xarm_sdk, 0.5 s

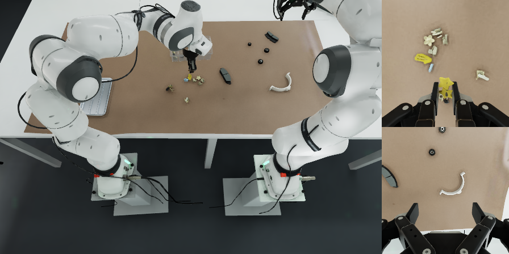R 520 -410 337, -6 -6 -100, -3 -100 6, 87. L 419 22 145, 4 2 -100, -98 -18 -4, 20. Camera -302 3 987, 43 2 -90, 1 -100 -2
right.set_servo_cartesian([519.8, -409.7, 337.0, 176.5, 3.6, -2.1])
right.set_gripper_position(844)
left.set_servo_cartesian([418.7, 22.0, 144.8, -177.6, 0.5, -79.8])
left.set_gripper_position(199)

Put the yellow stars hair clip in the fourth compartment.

right.set_servo_cartesian([519.8, -409.7, 337.1, 176.5, 3.6, -2.1])
right.set_gripper_position(850)
left.set_servo_cartesian([425.6, 22.5, 176.6, -179.8, 0.1, -90.2])
left.set_gripper_position(3)
